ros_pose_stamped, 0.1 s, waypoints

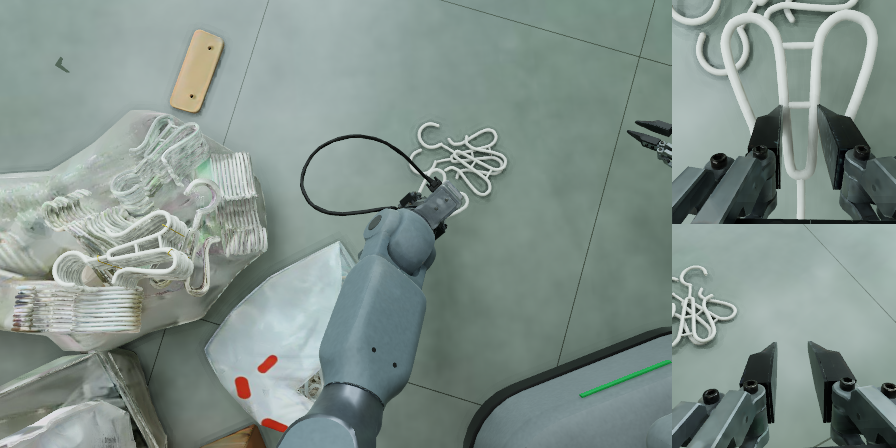R 410 -211 189, 68 35 -64, 45 -89 -1, 22. L 423 160 94, 14 -39 -91, -94 -35 1, 22. Camera 394 368 1111, 6 -3 -100, -38 -93 0
right_pose: {position: {x: 0.4096, y: -0.2108, z: 0.1890}, orientation: {x: -0.881, y: -0.210, z: -0.412, w: 0.101}}
right_gripper: {position: 0.0217}
left_pose: {position: {x: 0.4231, y: 0.1596, z: 0.0941}, orientation: {x: 0.803, y: -0.557, z: 0.171, w: 0.123}}
left_gripper: {position: 0.0216}

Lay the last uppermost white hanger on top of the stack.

right_pose: {position: {x: 0.4099, y: -0.2114, z: 0.1893}, orientation: {x: -0.881, y: -0.209, z: -0.412, w: 0.101}}
right_gripper: {position: 0.0219}
left_pose: {position: {x: 0.4773, y: 0.0669, z: 0.0755}, orientation: {x: 0.674, y: -0.709, z: 0.141, w: 0.152}}
left_gripper: {position: 0.0108}
